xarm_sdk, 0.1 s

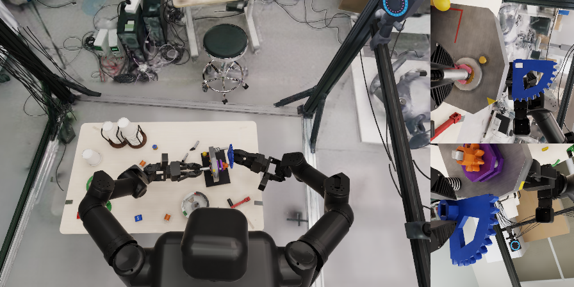R 454 -85 148, 35 94 0, 32 -12 94, 26. L 398 76 90, 11 -97 -19, -96 -16 24, 16. Camera 48 -5 1288, 38 0 -93, 0 -100 -1
right.set_servo_cartesian([453.7, -85.3, 148.0, 89.9, -19.8, 159.3])
right.set_gripper_position(231)
left.set_servo_cartesian([398.0, 76.0, 90.4, 128.6, -71.9, -30.8])
left.set_gripper_position(144)

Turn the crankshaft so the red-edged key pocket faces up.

right.set_servo_cartesian([484.1, -99.3, 132.1, 89.9, -12.6, 159.3])
right.set_gripper_position(0)
left.set_servo_cartesian([398.8, 76.1, 90.7, 147.6, -76.5, -49.1])
left.set_gripper_position(0)
